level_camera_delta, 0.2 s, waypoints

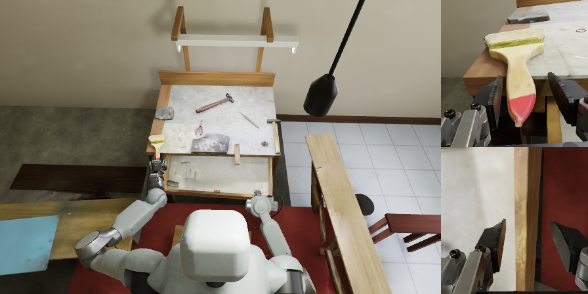R 189 1334 587, 4 87 50, -6 50 -86, 47. L -350 1255 814, -13 21 97, 99 5 12, 45. Camera 1259, 0 82 57, 100 0 0

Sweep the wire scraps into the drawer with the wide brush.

R500500500500500500501 L499500500506508522501
